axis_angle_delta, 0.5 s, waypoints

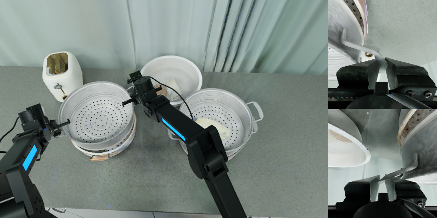R 568 104 183, 71 38 -59, -47 88 0, 10. L 391 430 180, 56 29 -78, -45 89 1, 9. Camera -5 -17 949, 54 1 -84, 0 -100 -1

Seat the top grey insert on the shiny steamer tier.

right position: -0.1 0.1 -2.0; rotation: 0.34 0.34 0.88 0.3; gripper: 0.0
left position: 0.0 0.1 -2.0; rotation: -0.15 0.39 0.91 0.5; gripper: 0.0
